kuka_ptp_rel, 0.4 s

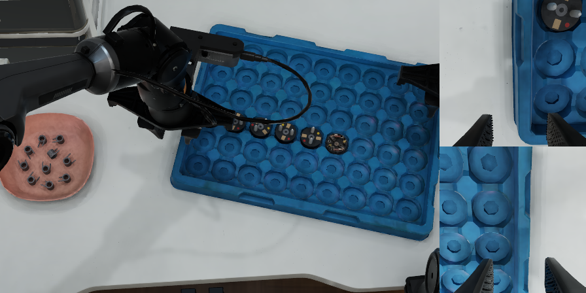R joints -14 98 -47 -2 42 7, 266 -362 77, 0 0 -100, -29 -96 0, 32. L joints -47 118 -76 3 52 -34, 261 17 78, 0 0 -100, -30 -95 0, 32. Camera -160 -11 970, 40 -3 -91, -8 -100 0

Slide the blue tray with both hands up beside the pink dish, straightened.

R: PTP_REL {A1 0.04, A2 0.11, A3 -0.01, A4 -0.02, A5 -0.09, A6 0.04}
R: GRIP(30.9)
L: PTP_REL {A1 0.07, A2 0.07, A3 0.06, A4 0.00, A5 -0.12, A6 0.06}
L: GRIP(31.1)
